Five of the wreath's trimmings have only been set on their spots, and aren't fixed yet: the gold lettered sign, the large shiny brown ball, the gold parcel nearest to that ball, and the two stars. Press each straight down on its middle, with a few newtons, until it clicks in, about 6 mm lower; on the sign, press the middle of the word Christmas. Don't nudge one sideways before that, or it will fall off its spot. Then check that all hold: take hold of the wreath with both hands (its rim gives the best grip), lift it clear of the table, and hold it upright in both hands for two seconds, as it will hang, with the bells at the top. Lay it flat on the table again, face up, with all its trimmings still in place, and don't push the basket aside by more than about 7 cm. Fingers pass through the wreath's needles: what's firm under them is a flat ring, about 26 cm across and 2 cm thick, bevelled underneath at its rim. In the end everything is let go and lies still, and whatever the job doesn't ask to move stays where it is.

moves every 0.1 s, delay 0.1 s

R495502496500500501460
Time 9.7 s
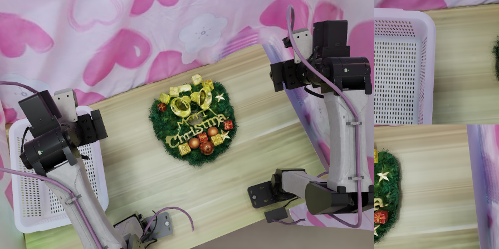C574 R566686339489588545597499526090 L433688303488589544596500527090

R490504493500499501460
R478510483500498503460
R469512475500497505460
R460516467500496507460
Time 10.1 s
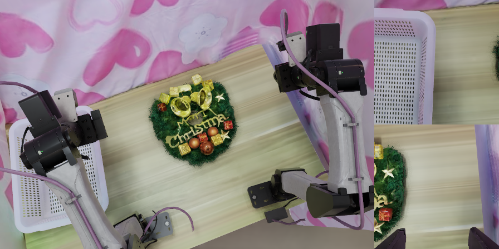C574 R563688338487589544596500528042 L433688303488589544596500527090

R456518465500495508478
R452524463497494508500
R450528463495494508500
R450532464492495506500
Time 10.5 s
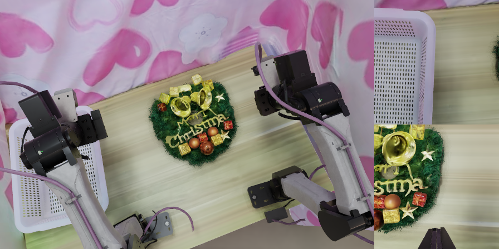C574 R545696324475589538591508541000 L433688303488589544596500527090

R451535465491496504500
R455538469489499501500
R458541472488501498500
R464545478487504494500
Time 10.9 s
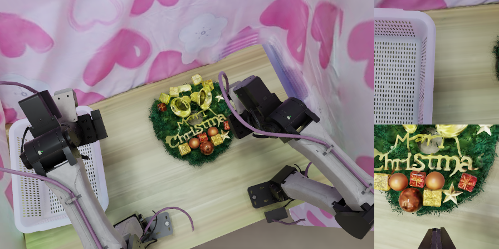C574 R528708311470592524585515550000 L433688303488589544596500527090

R468547481487506492500
R477545487489509490500
R482543490491510489500
R489538494493510489500
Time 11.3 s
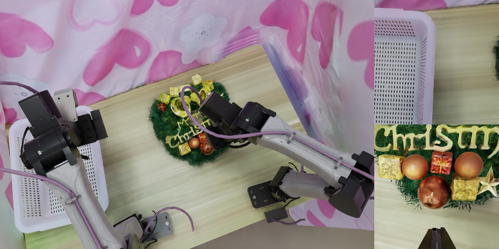C574 R518723304479597509587514547000 L433688303488589544596500527090

R494535495494510489500
R499528497496509491500
R501524498497508491500
R504518498498507493500
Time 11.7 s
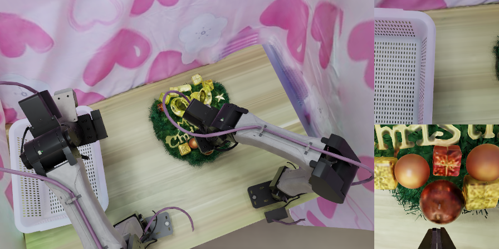C574 R514733303488599504591510540000 L433688303488589544596500527090

R505514498498505493500
R506509498499504495500
R506507497499502495500
R507505497500501496500
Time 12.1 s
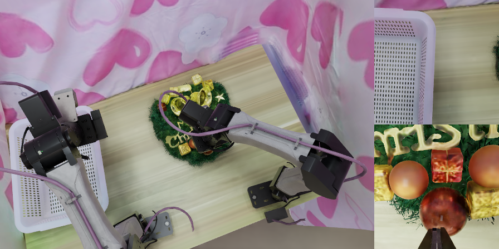C574 R513737304491600502593508535000 L433688303488589544596500527090

R507504497500501496500
R507504497500501495500
R508504497500500495500
R508504497499500495500
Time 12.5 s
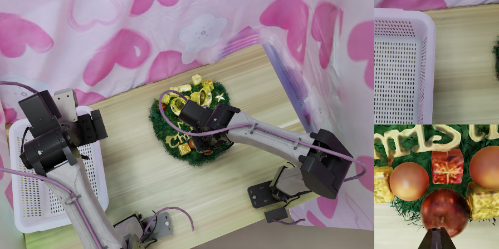C574 R513737304491600502594508534000 L433688303488589544596500527090

R508504497499500496500
R508504497499500496500
R508504496499500496500
R508504496499500496500
R508504497499500496500
R508504497499500496500
R508504497499500496500
R508504496499500495500
R508502496500500497500
R508501496
R509503495499499497500
R508503495499499497500
R507506495498499496500
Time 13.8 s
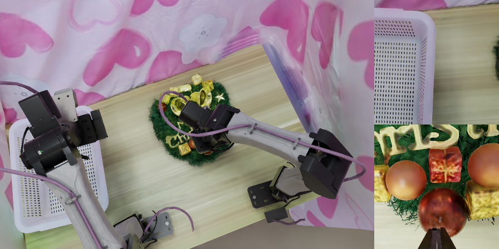C574 R514738303492600502594507534000 L433688303488589544596500527090

R506509496498499494500
R505512496497499493500
R505514496496499492500
R504513497497499493500
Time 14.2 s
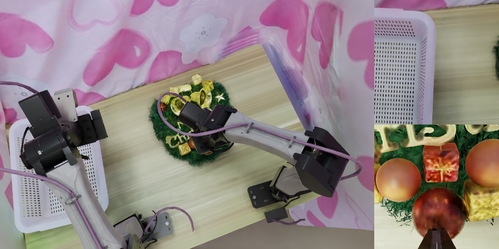C574 R514740303495600500594505534000 L433688303488589544596500527090

R503512498497499493500
R503512498497499493500
R503512498497499492500
R503511498497499494500
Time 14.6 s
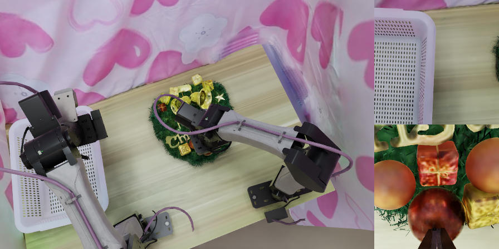C574 R515744303500600497594501534000 L433688303488589544596500527090

R503511498498499494500
R504509497499499496500
R505507497499499497500
R505499497501499500500
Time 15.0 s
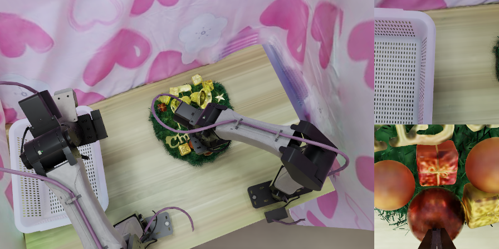C574 R514744303502600496594500534000 L433688303488589544596500527090

R505491497503499503500
R509485501505499507500
R512479507508499509500
R518484514507501507500
R523492519505502504500
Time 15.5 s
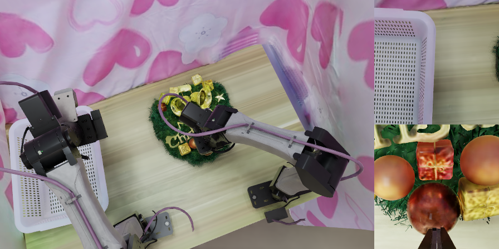C574 R516740303494600501594505534000 L433688303488589544596500527090

R521504516502501499500
R517510510500498496500
R509508505500496496500
R506507502499496496500
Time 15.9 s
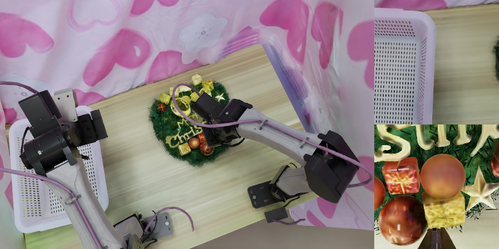C574 R521740308492600503595506530000 L433688303488589544596500527090

R505506500499497496500
R505504500500499497500
R505502500
R506502500
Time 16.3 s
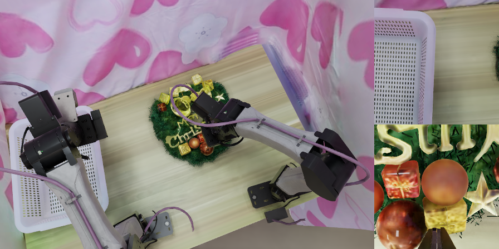C574 R521741309493600503594506533000 L433688303488589544596500527090

R506502499
R506502499499499497500
R506502499499499497500
R506502499
R506502499
R506502499
R506502498
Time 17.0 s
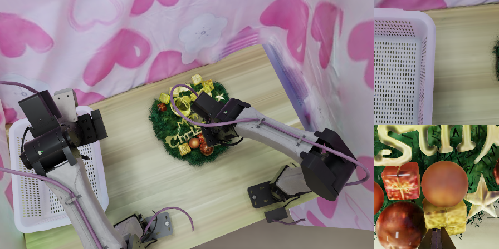C574 R521741309493600503594506533000 L433688303488589544596500527090

R505501498
R504501498
R503500498
R503500498
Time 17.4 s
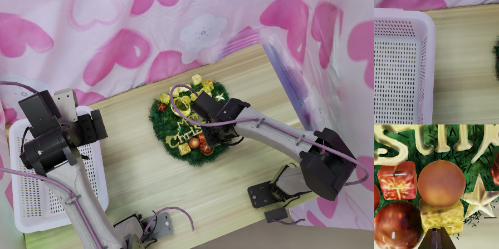C574 R522742309494600503594505534000 L433688303488589544596500527090

R503500498
R503500499
R503500499
R502500499
R502500499
R502500498
R502500498
R502500499
R502500499
R502504498499500498500
R502508498498500497500
R502511498496500496500
R502512499496500495500
R501512499496500495500
R499511500497500496500
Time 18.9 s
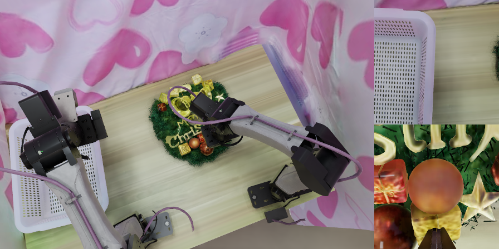C574 R523745308499600499594502534000 L433688303488589544596500527090

R498510501497500496500
R497511502497500496500
R497510502497500497500
R498510501
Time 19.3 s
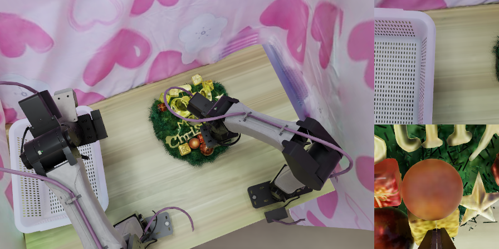C574 R523747308504600495594498534000 L433688303488589544596500527090

R498508501500500500500
R498506501
R498498501503500504500
R498490501505500507500
R503483504509500511500
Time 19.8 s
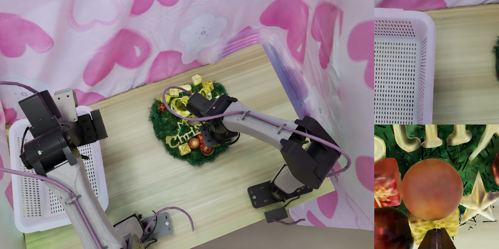C574 R523747308504600495594498534000 L433688303488589544596500527090

R506476508512499514500
R513482514510501511500
R516493517507502506500
R512507514502500501500
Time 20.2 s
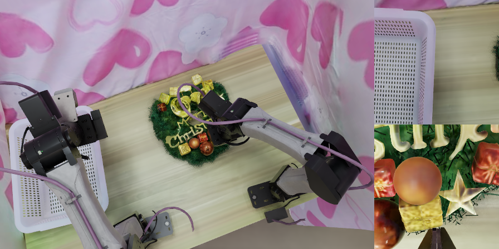C574 R526742310494600503594504533000 L433688303488589544596500527090

R508514508499497498500
R501511504499496498500
R499509502499496499500
R499504502
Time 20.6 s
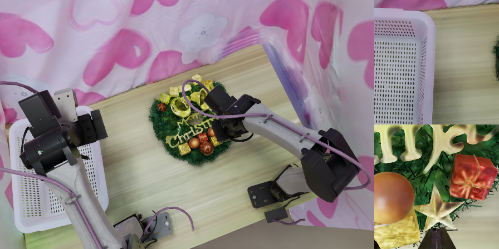C574 R530745313495600503595503532000 L433688303488589544596500527090

R499501501
hold
hold
hold
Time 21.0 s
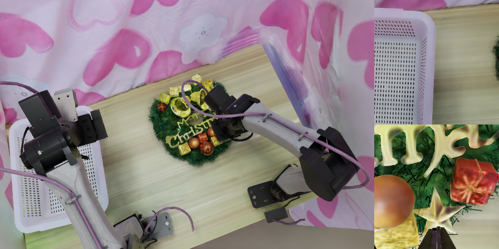C574 R530746313496600503594503534000 L433688303488589544596500527090

R499505500499500498500
R499509500497500497500
R499512500495500496500
R499511502496500496500
R496509503497500497500
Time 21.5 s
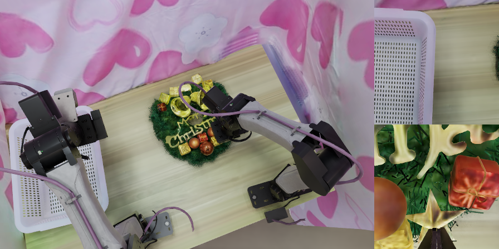C574 R530750312500600498594500534000 L433688303488589544596500527090

R495507505497500497500
R495509504497500497500
R495511504496500497500
R497510502497500498500
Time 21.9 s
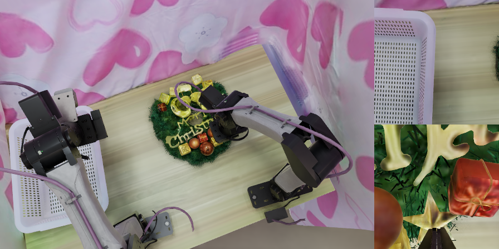C574 R530752313504600494594498534000 L433688303488589544596500527090

R497510502
R497508502500500501500
R497506502501500502500
R497498502504500504500
R497490502507500507500
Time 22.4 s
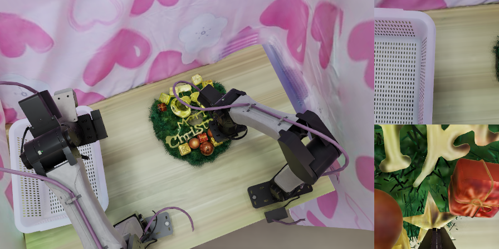C574 R530752313506599492594497535000 L433688303488589544596500527090

R496478510511506510500
R494467520513511513500
R493465538512519511500
R493469551509524508500
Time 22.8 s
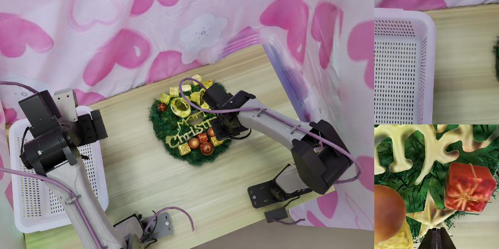C574 R530748314499600499595501532000 L433688303488589544596500527090

R490479560505526505500
R491490560501526503500
R495501551497523500500
R496505545496521499500
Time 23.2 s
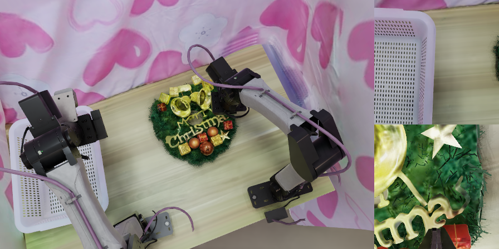C574 R528741335494599508600506506000 L433688303488589544596500527090

R496508535496517499500
R497510528496515499500
R499510516496511498500
R499509509496509498500
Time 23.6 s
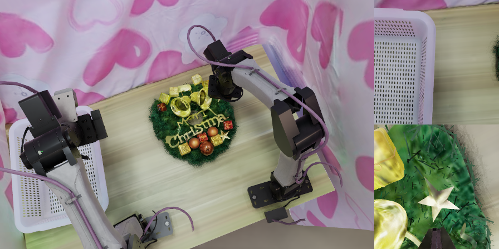C574 R527746347496600505599504490000 L433688303488589544596500527090

R499504504497506499500
R499500502498504499500
R499497502499503500500
R499496502
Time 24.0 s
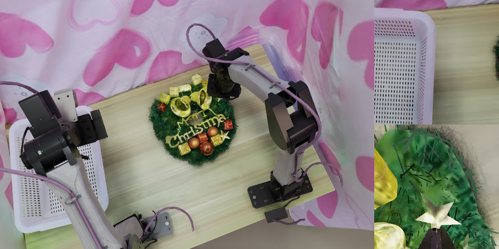C574 R527749348498600502599502486000 L433688303488589544596500527090

R499497502
R499497502
R499497502
R499497502
R499497502
R499497502
hold
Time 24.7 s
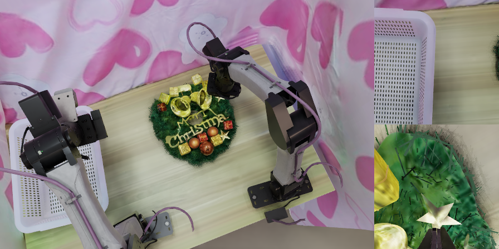C574 R527748349498600502599503484000 L433688303488589544596500527090

hold
hold
hold
hold
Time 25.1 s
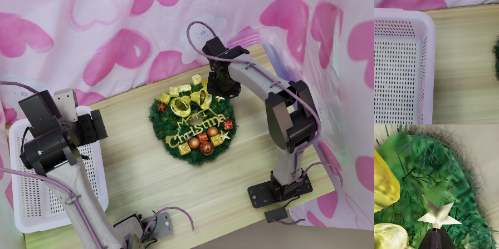C574 R527748349498600502599502484000 L433688303488589544596500527090

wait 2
R499505499499500499500
R499510498498499499500
R499513498497499498500
R499513498497499498500
R498512500497499498500
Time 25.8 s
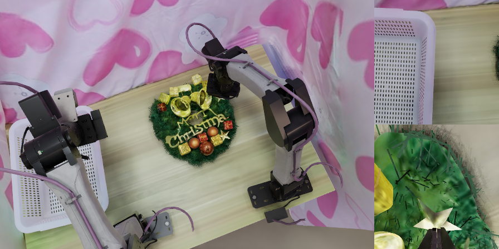C574 R527750348499600499599501483000 L433688303488589544596500527090

R498511501
R498512500497499499500
R499514499497499498500
R499513499497499498500
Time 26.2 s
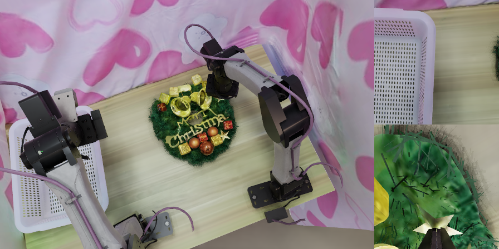C574 R527753349501600496599498483000 L433688303488589544596500527090

R499511498
R500509498499499500500
R499507498
R499499498502499501500
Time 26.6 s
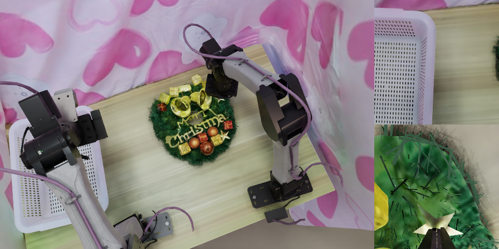C574 R527753349502600495599497483000 L433688303488589544596500527090

R499491498504499502500
R498478489507507504500
R497465480510514507500
R488457466511519508500
R474456459512521510500
R464469453508520510500
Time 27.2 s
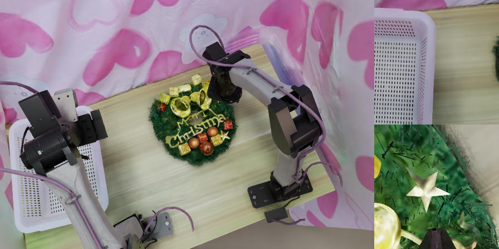C574 R528747344499600500596501473000 L433688303488589544596500527090

R463484451504520508500
R466499456500519505500
R468506461498518504500
R476512472498517501500
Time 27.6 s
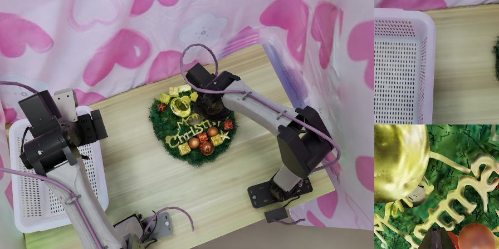C574 R516740328493600506591509459000 L433688303488589544596500527090

R482517479497517499500
R490521487496515498500
R495521492496512497500
R498513496498508499500
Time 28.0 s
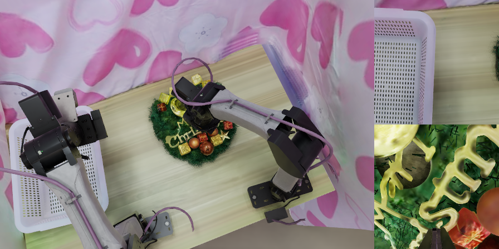C574 R509744321495600502583505445000 L433688303488589544596500527090

R498507497499505500500
R497504497
R498503497
R498503497
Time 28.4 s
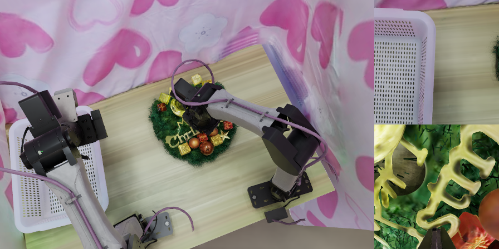C574 R509746320496600501580504440000 L433688303488589544596500527090

R498502497
R498502497
R498502497
R498502497
R498502497
R499502497
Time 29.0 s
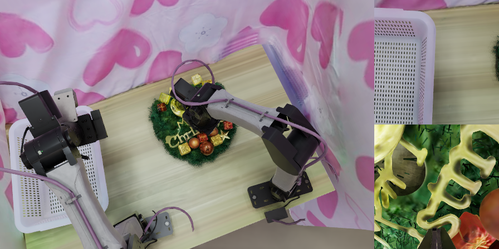C574 R509746320496600501579504439000 L433688303488589544596500527090

R500502497
R501502497
R502502497
R502502497
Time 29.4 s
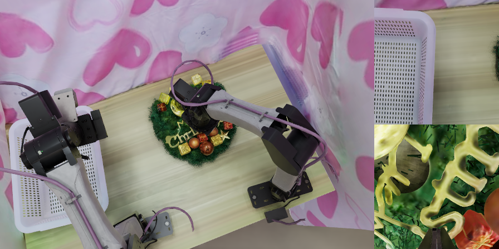C574 R508746320495600501579505439000 L433688303488589544596500527090

R502505498499500498500 L501501501500501500460
R502508500498500498500 L503502501500501499460
R502512500497501497500 L506504503500503498464
R501513500497500496500 L509506505500504497484
